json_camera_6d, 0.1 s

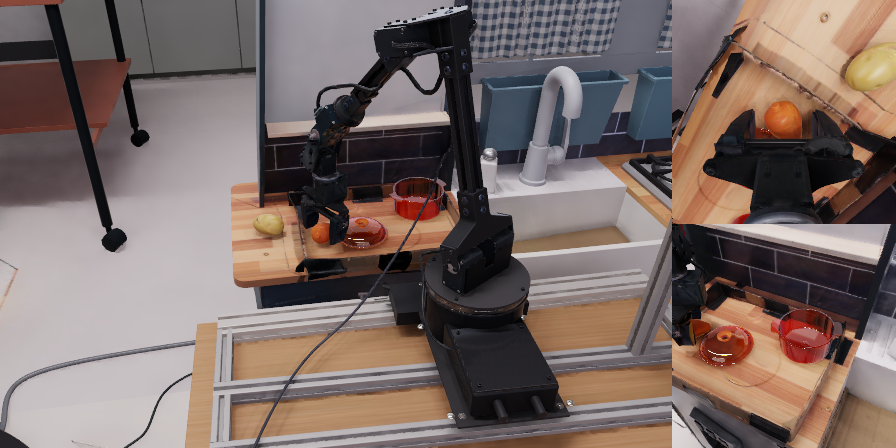R -20 5 953, -2 84 54, -67 -41 62, 53. Camera 558, -1 -83 -55
{"arm": {"position": [-0.020, 0.005, 0.953], "rotation": [-0.740, 0.347, -0.576, -0.672, -0.408, 0.618], "gripper": 0.053}}

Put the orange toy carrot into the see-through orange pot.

{"arm": {"position": [-0.019, 0.010, 0.953], "rotation": [-0.740, 0.347, -0.577, -0.672, -0.408, 0.618], "gripper": 0.013}}
